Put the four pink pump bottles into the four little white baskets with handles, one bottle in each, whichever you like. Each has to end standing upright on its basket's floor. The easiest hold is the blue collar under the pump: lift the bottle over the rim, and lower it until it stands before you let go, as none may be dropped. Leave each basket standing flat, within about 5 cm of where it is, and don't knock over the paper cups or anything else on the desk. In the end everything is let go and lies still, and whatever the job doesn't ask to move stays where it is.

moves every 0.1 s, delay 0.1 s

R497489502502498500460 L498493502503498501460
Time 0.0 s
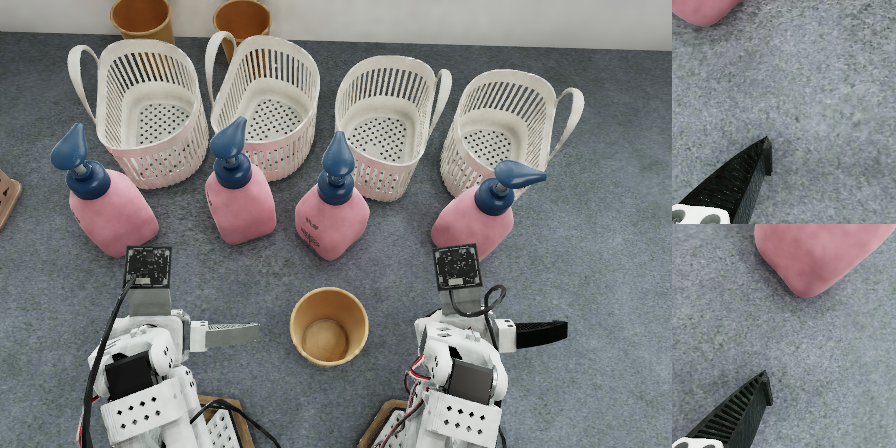C565 R540629282519581555596474505114 L464634280484587546599515507114

R494478504505496499460 L496486504505495500460
R491463505509496500460 L494474508510493501460
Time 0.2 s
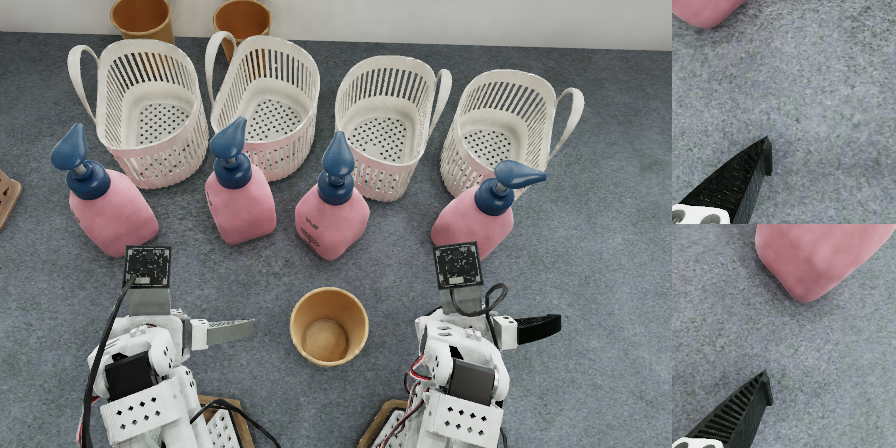C565 R540628282519581556596474505105 L464633280484587547599515507104

R490452505511496500474 L493466509513492502475
R484452507512493502486 L492461510516492502486
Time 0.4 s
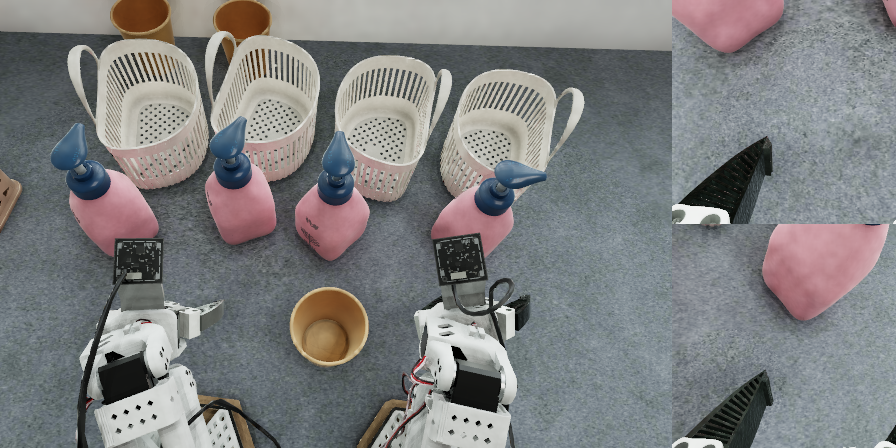C565 R538618283517576562596473506069 L463626282480581555598516512068

R479458509513490505494 L492459510516492502495
R476470510512489507500 L492460508515492501500
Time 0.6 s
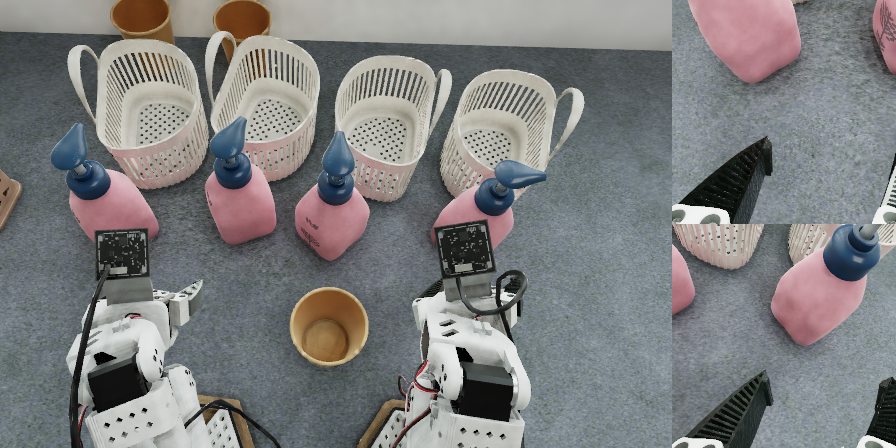C565 R534609285512571570596475509060 L462619284477574563597516517059

R476480510511488508500 L491462506515491500500
R483489508507491505500 L493474504510493500500
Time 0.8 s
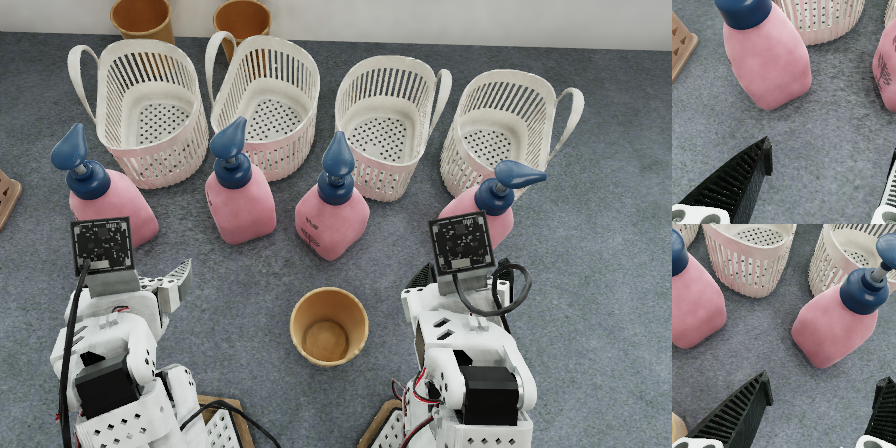C565 R531604286505567574597478513059 L461612286474568568596515522059

R481488509508491507500 L490480505509491498500
R475486511510489510500 L486479507511488497500
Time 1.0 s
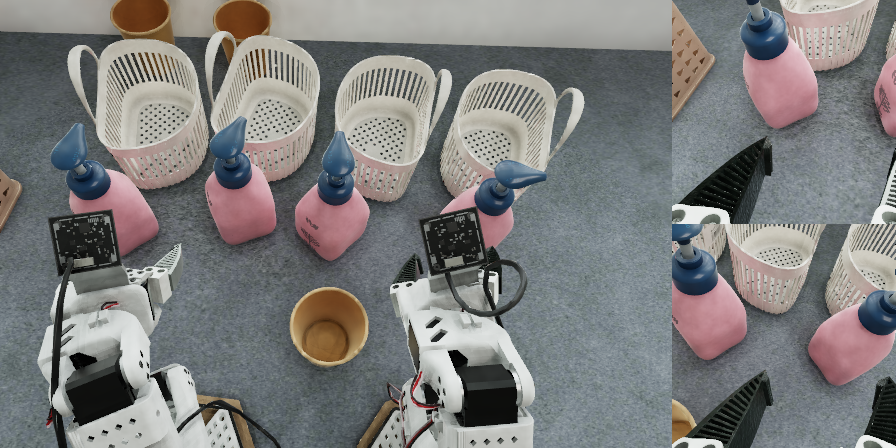C565 R527602287497563577596481519059 L460606287471562573595514527059

R473485511511489511500 L484479510513489499500
R476487510509490510500 L486483511513492500500
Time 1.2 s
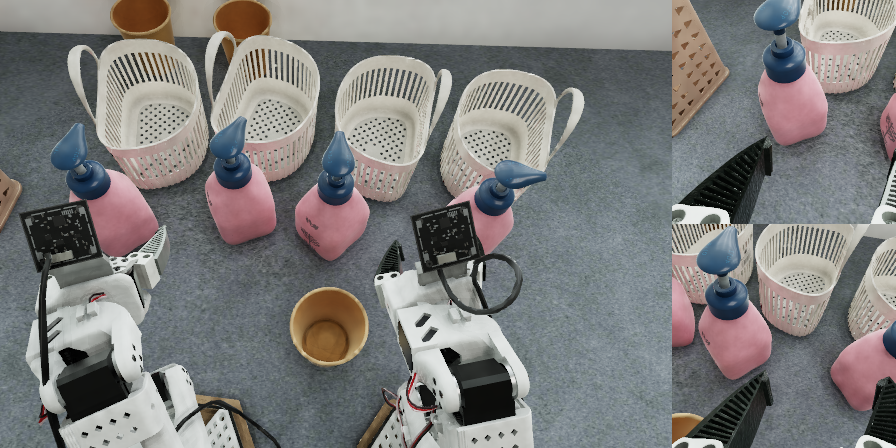C565 R521598290485555582596488526059 L456601289465555576593509536059

R483491507507493506500 L489489508509494500500
R486493505505494505500 L491491506507495500500
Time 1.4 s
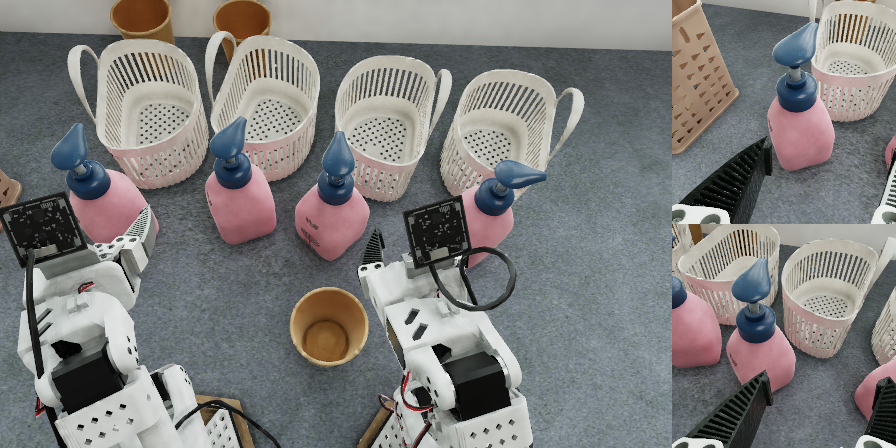C565 R516596291476549584595492531059 L454598291461547579591507541059

R487494505505495506500 L492492505506496500500
R488495505504496505500 L492493505505496500500
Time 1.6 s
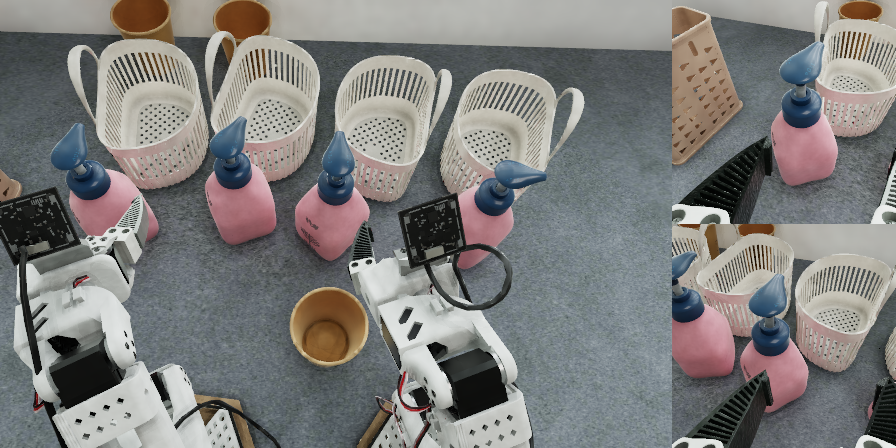C565 R514594292471545585594495534059 L453596293459543581590506543059

R490497504503496504500 L493494504505496499500
R493498503502497503500 L494496502504497499500
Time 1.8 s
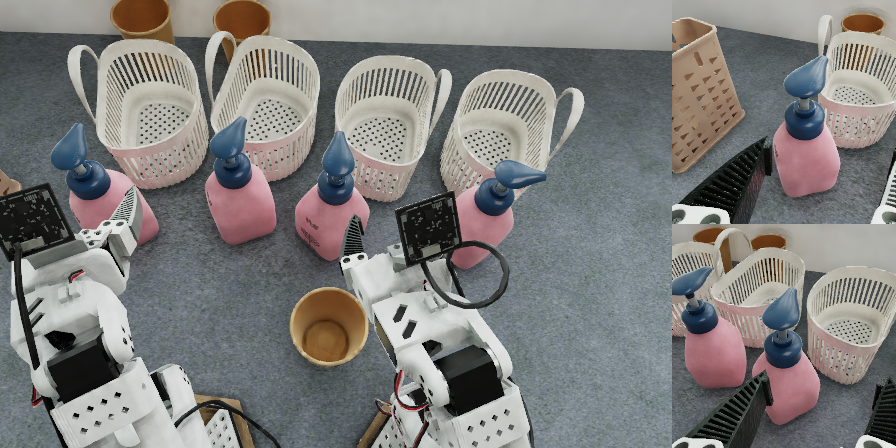C565 R511593293467541585593497537059 L452595294458540581590505544059

R494498503502498503500 L495497502503497499500
R493497503502498503500 L494497502503497499500
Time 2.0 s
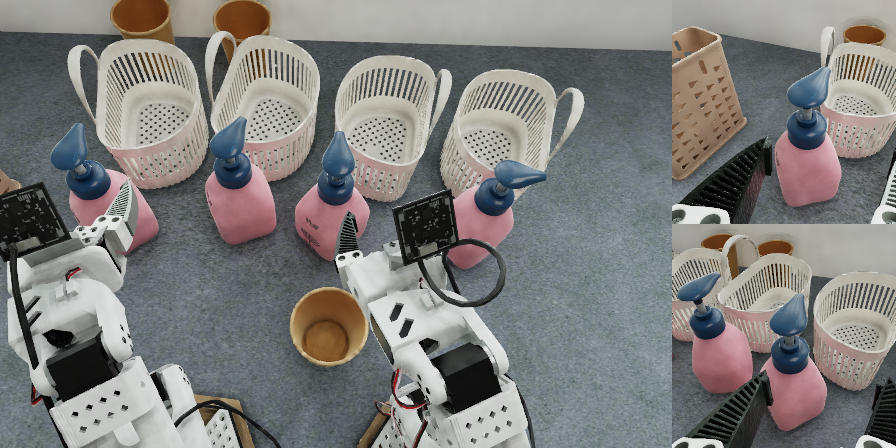C565 R510592293465539585592499538059 L451593294457537582589504545059

R492498503502497503500 L494497503503497499500
R493498503503497503500 L494497503503497499500
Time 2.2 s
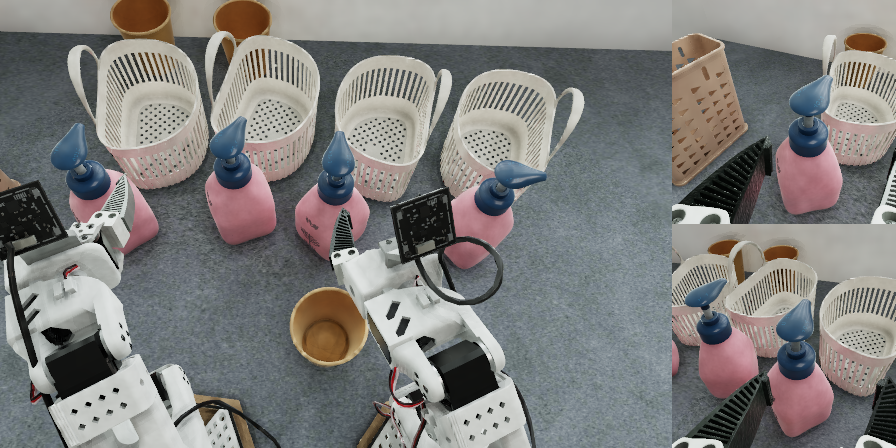C565 R509592294463537585592500540059 L451592295456534583589504546059

R496499502 L496499501502497499500
R498500501 L497500499
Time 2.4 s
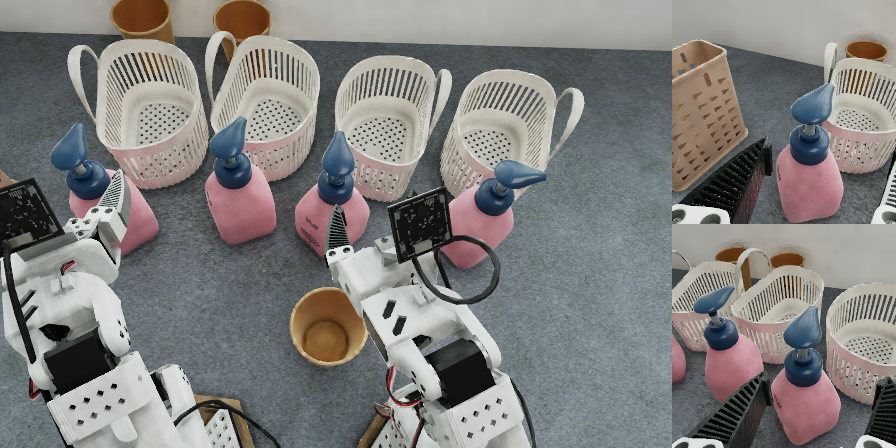C565 R508591294461535585591501541059 L450592296455532583588503546059

L497500499
L497500499
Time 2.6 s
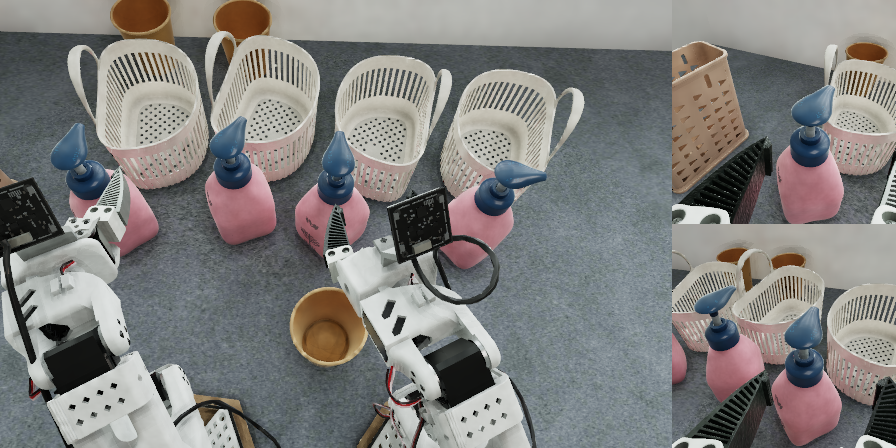C565 R508591294461535585591501541059 L450592296455532583588503547059

L498500499
L498500499
L498500499
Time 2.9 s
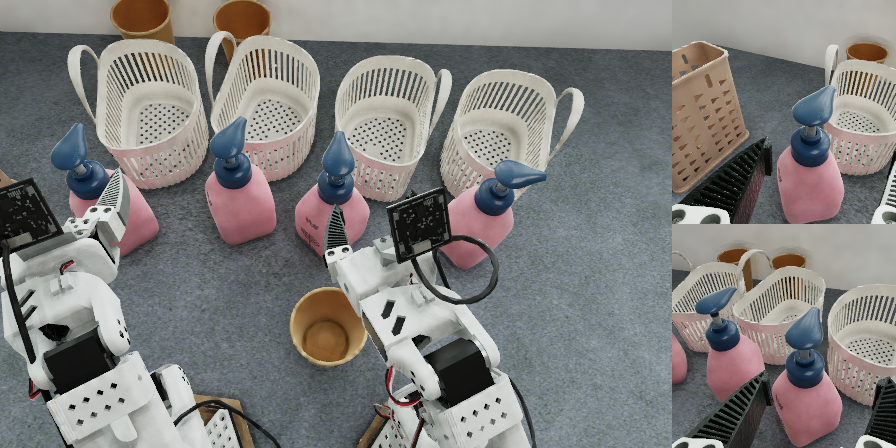C565 R508591294461535585591501541059 L450592296455532583588503547059

L498500499
L498500499
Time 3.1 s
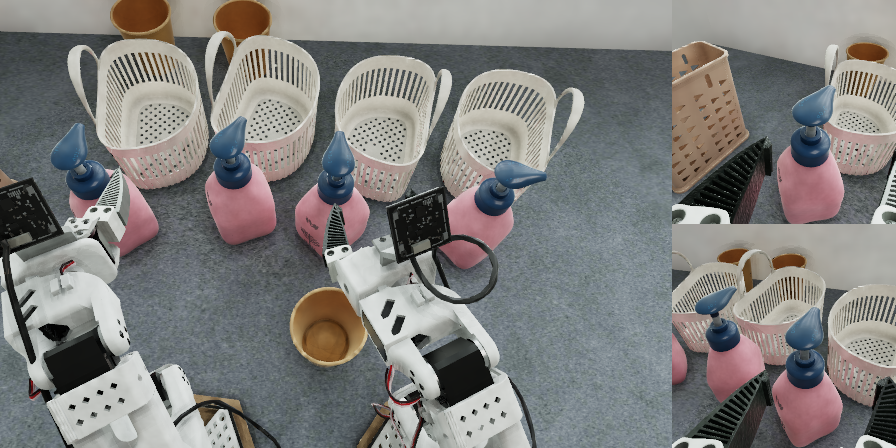C565 R508591294461535585591501541059 L450592296455532583588503547059

L498500499
L498501500
L498501500
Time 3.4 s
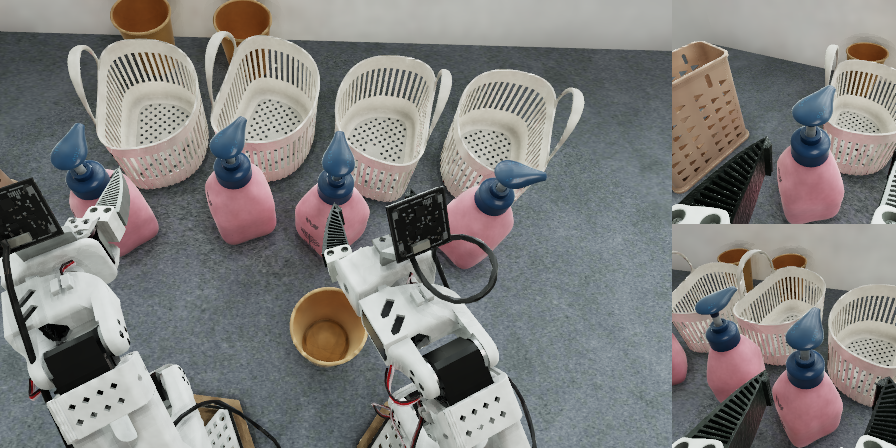C565 R507591294461535585591501541059 L450592296455532583588503547059

L498500499
L498501499
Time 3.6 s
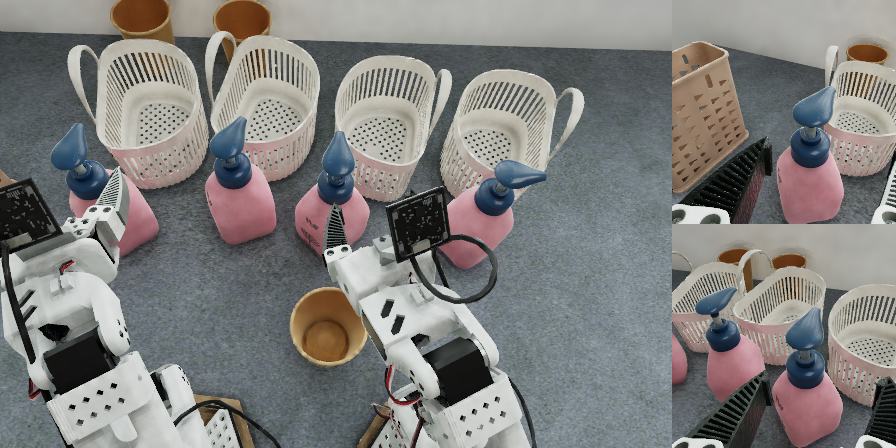C565 R507591294461535585591501541059 L450591296455532583588503547059

L498500499
R498508504 L496508503
R496516508 L494517506499498499500
R494525512498500499500 L491528510497498498500
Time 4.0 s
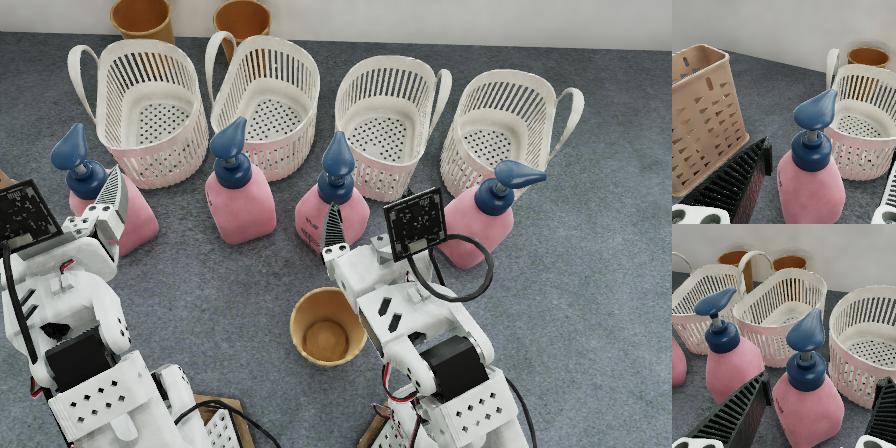C565 R507593296460534585591501542059 L449593297454530584588503547059

R492530514498499500500 L489533512497498498500
R495521508 L493524507497498497500
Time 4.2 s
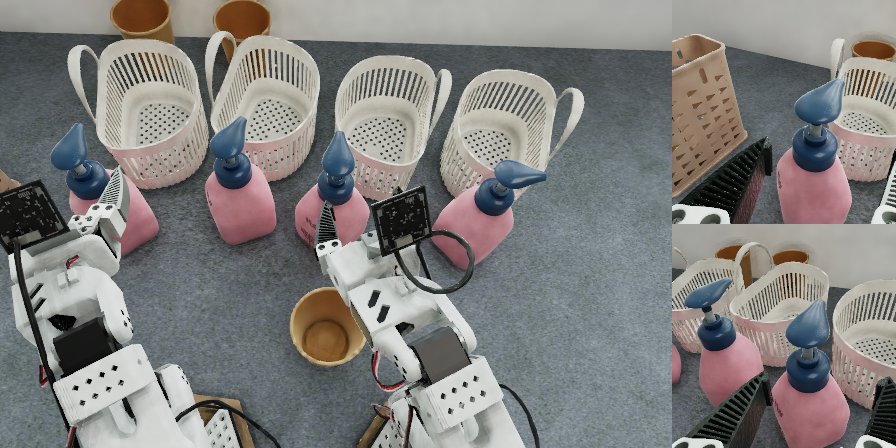C565 R506596298460533585591501542059 L448596299454530583588503548059

R498518510498501499500 L495520509498500498500
R498519517500502500500 L494522516
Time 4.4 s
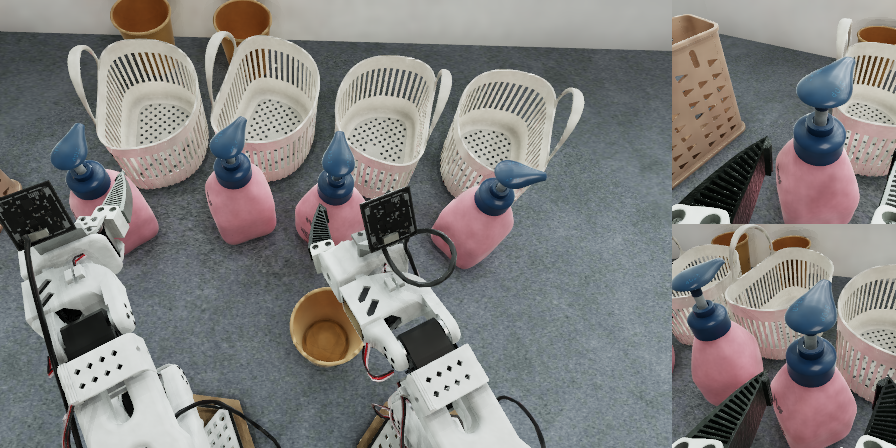C565 R504602300460534585591502542059 L446602301453532583588503548059

R501521518498504498500 L497523517498502497500
R503516517498504498500 L501515516499503497500
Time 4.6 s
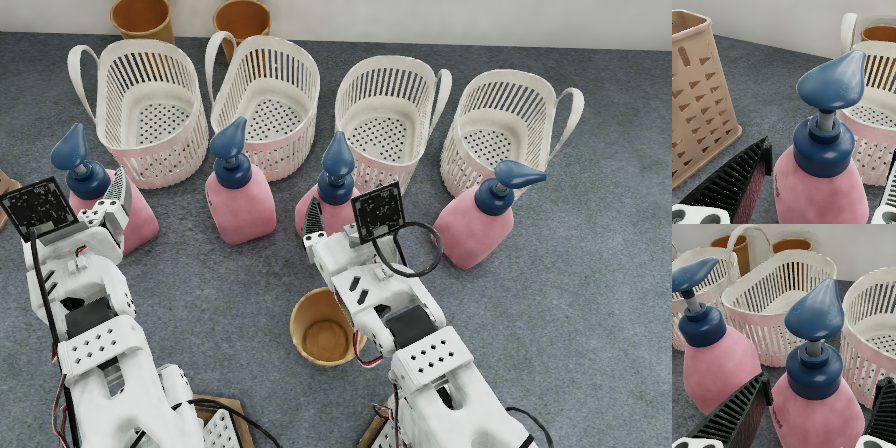C565 R503606304460534585591502542059 L444606305454532583588502548059

R503509514500503499500 L502508514500503499500
R502504512501503499500 L500504512501502499500
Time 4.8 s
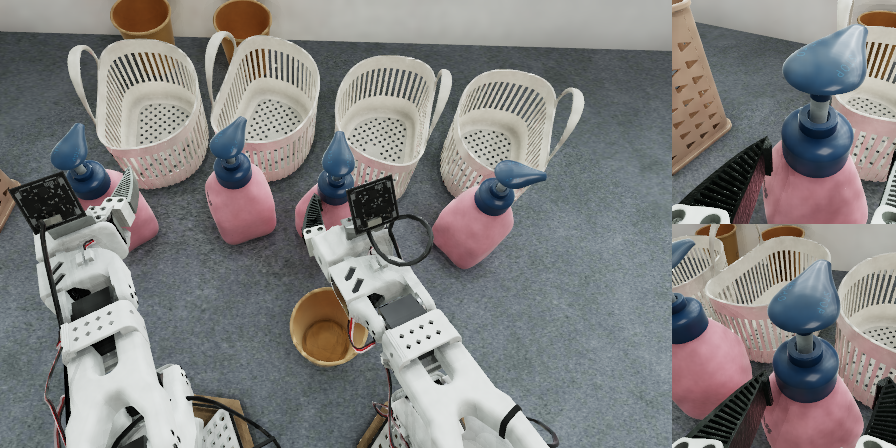C565 R504609307462536585592502540059 L445609307456534583589502546059

R502502509 L500502508
R502501507 L501502506
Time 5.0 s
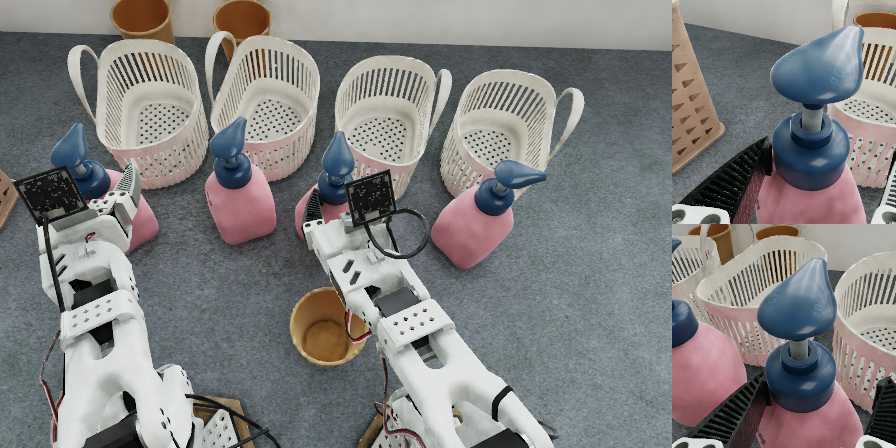C565 R504610309463536586592502539059 L445610309457533584589501545059

R502499504501501500465 L500501504500501499465
R501498502501501500465 L500500502500500499465
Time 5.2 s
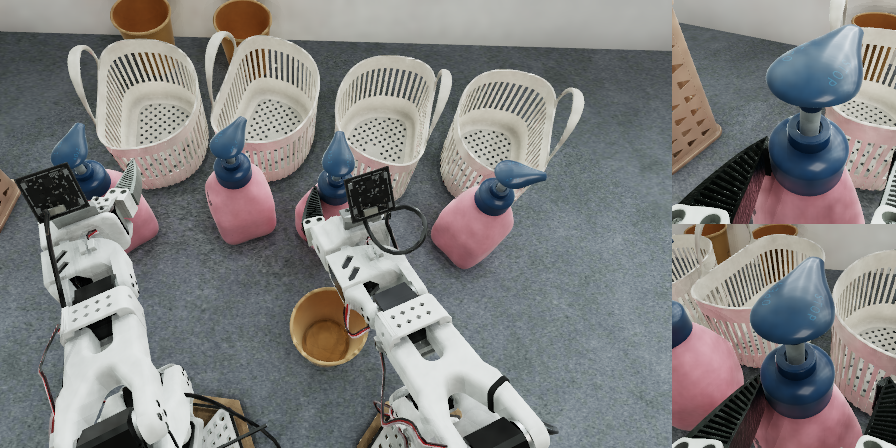C565 R504611309464536586592502538059 L445610310458533584589501545059

R501498501501501500475 L501500501500500499476
R502497502501501500489 L500500501500500499489
